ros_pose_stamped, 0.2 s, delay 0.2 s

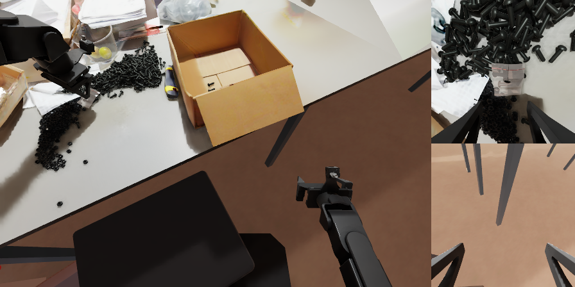R 421 -292 -135, 82 -11 -56, -3 -99 14, 99. L 622 424 54, 6 17 -98, -41 -90 -18, 53. Base. Camera 218 24 455, 50 1 -87, 0 -100 -1
right_pose: {position: {x: 0.4214, y: -0.2917, z: -0.1353}, orientation: {x: 0.883, y: 0.018, z: 0.464, w: 0.070}}
right_gripper: {position: 0.0992}
left_pose: {position: {x: 0.6224, y: 0.4239, z: 0.0541}, orientation: {x: -0.974, y: 0.209, z: -0.012, w: 0.089}}
left_gripper: {position: 0.0531}
base: {forward: 0.0000, left: 0.0000, turn_left: 0.000}

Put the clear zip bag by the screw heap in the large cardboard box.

right_pose: {position: {x: 0.4213, y: -0.2915, z: -0.1354}, orientation: {x: 0.883, y: 0.018, z: 0.464, w: 0.070}}
left_pose: {position: {x: 0.6210, y: 0.4270, z: 0.0479}, orientation: {x: -0.974, y: 0.206, z: -0.011, w: 0.089}}
left_gripper: {position: 0.0528}
